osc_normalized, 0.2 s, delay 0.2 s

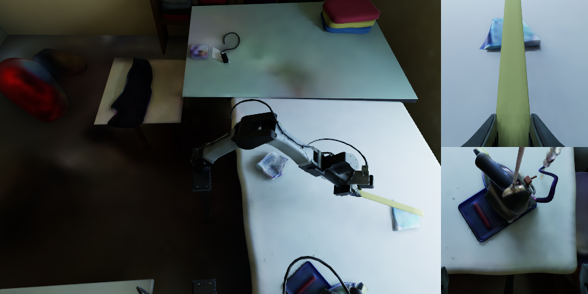R 274 -306 319, 49 2 -87, 2 -100 -1, 98. L 587 84 115, 79 -32 -52, -38 -93 0, 25. Camera 55 -208 967, 3 52 -85, 100 -6 0

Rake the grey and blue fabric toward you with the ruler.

[0.000, 0.000, 0.000, 0.000, 0.000, 0.000, -1.00, 0.091, -0.040, -0.021, 0.003, 0.025, 0.007, 1.00]
